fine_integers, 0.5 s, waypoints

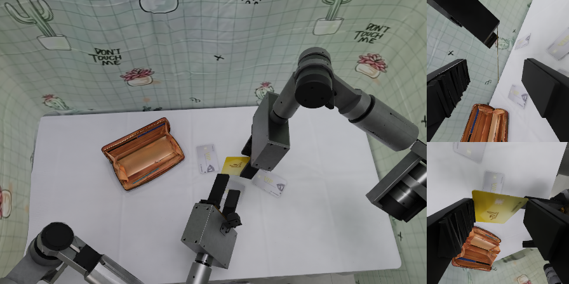R 414 -80 168, -24 29 -93, -94 16 29, 55. L 360 -29 149, 91 -36 -19, -33 -39 -86, 60. Camera 190 14 832, 39 -2 -92, -5 -100 0
41386,-7988,16750,19448,-23923,-5923,5492,35993,-2877,14850,-16092,14050,-16658,6049

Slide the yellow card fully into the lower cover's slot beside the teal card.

41394,-7984,16731,19421,-23941,-5921,4970,37086,-3307,14442,-16214,14198,-16481,4901
